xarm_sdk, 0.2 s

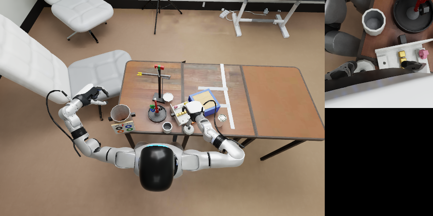R 302 -145 109, -4 38 -92, 97 23 5, 81, tips -20 86 175, -20 183 178, -20 111 95, -39 113 88, -57 125 83. L 319 288 264, 4 -77 -64, 100 2 4, 26, tips 5 115 170, 5 154 172, 13 112 98, 34 115 95, 53 125 92. Camera -173 -20 1067, 49 1 -87, 4 -100 0
right.set_servo_cartesian([301.5, -145.1, 109.5, 176.9, -22.4, 104.3])
right.set_gripper_position(654)
right.move_thumb(-20.4, 86.3, 174.6)
right.move_index(-19.8, 182.8, 178.1)
right.move_middle(-19.9, 111.3, 94.5)
right.move_ring(-39.5, 113.5, 88.4)
right.move_little(-57.4, 124.9, 83.4)
left.set_servo_cartesian([318.9, 288.0, 263.5, 176.2, 50.4, 88.3])
left.set_gripper_position(216)
left.move_thumb(5.2, 115.2, 169.7)
left.move_index(5.1, 154.2, 172.0)
left.move_middle(13.4, 112.3, 97.6)
left.move_ring(33.7, 114.5, 94.8)
left.move_little(53.0, 124.6, 92.0)

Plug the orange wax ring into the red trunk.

right.set_servo_cartesian([284.9, -172.2, 93.9, 178.8, -17.0, 97.1])
right.set_gripper_position(720)
right.move_thumb(-20.4, 86.7, 174.6)
right.move_index(-19.8, 182.4, 178.1)
right.move_little(-57.4, 125.0, 83.3)
left.set_servo_cartesian([318.8, 287.9, 263.7, 176.1, 50.4, 88.3])
left.set_gripper_position(247)
left.move_thumb(5.2, 116.0, 169.4)
left.move_index(5.1, 153.5, 171.8)
